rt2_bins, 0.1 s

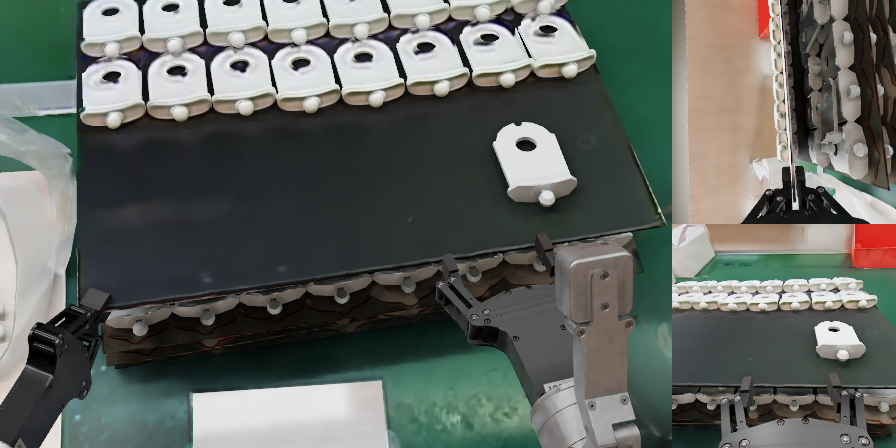R 408 -121 175, 93 14 -33, 14 -99 -3, 70. L 420 201 140, 86 -47 -17, -20 0 -98, 4. Camera 118 40 905, 42 -5 -91, -11 -99 0

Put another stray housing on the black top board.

0 124 140 121 128 119 133 1 128 128 128 128 128 128 255
